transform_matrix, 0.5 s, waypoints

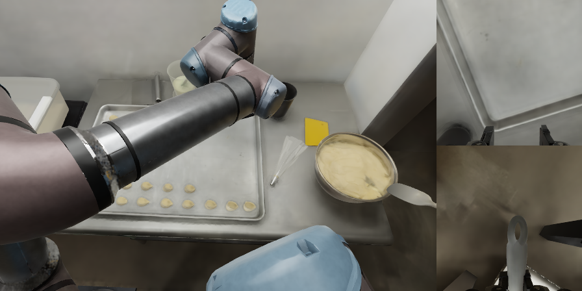R 208 -543 277, -7 -5 -100, -55 84 0, 17. L 631 -51 190, 22 -7 -97, 33 94 1, 50. Camera 87 -8 752, 53 3 -85, 4 -100 -1
right matrix: -0.834 -0.547 -0.067 0.208 -0.545 0.837 -0.049 -0.543 0.083 -0.005 -0.997 0.277; gripper: 0.017
left matrix: -0.918 0.331 0.218 0.631 0.324 0.944 -0.070 -0.051 -0.229 0.006 -0.973 0.190; gripper: 0.050

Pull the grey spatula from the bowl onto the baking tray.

right matrix: -0.832 -0.550 -0.074 0.208 -0.547 0.835 -0.052 -0.542 0.090 -0.003 -0.996 0.277; gripper: 0.000
left matrix: -0.956 0.030 0.292 0.672 0.029 1.000 -0.006 0.171 -0.292 0.003 -0.956 0.170
